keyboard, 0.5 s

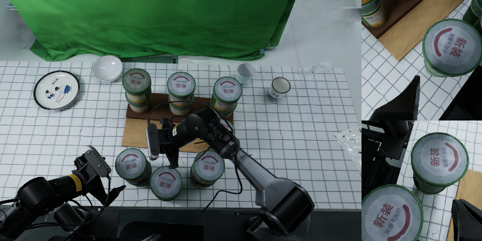R -60 725 195, -55 83 -11, -21 -1 98, 0. L -189 724 124, 43 83 35, 63 0 -77, 98. Camera 938, 2 93 38, 100 -2 0

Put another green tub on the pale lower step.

R> a6 f27 s2 i1 q1 l1 L> d12 f27 w8 j1
